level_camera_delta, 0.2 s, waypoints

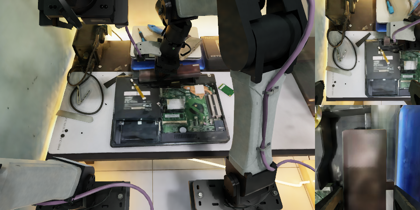R 15 510 453, -26 97 -1, -1 0 100, 53. L -117 253 347, -1 89 46, 100 0 3, 90. Camera 563, 1 84 54, 100 -1 0

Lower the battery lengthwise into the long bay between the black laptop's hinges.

R489501497499498503460 L500500500
